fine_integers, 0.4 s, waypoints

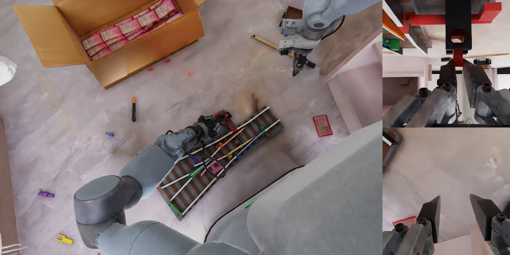R 330 -382 133, -19 1 -98, 72 -68 -14, 35. L 335 -76 72, 5 -87 -49, 100 6 0, 10. Camera 151 199 1089, 21 -14 -97, -55 -84 0
32964,-38240,13254,-27943,-12174,2587,3548,33494,-7580,7212,15161,16215,-8888,989

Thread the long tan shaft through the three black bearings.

33208,-44068,12430,-29189,-10228,3097,3600,33481,-7592,7220,15151,16223,-8890,0
